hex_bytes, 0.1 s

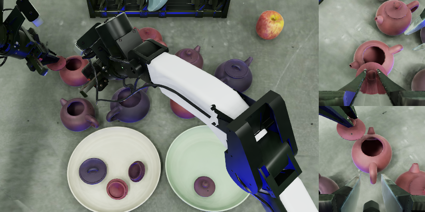R -147 643 489, -58 71 40, 57 0 82, 25. L -239 622 512, 48 81 35, 59 0 -81, 12. Camera 724, 1 85 52, 100 -1 0

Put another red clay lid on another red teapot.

7FA8017FB800800800B6B800800800800800800FFF
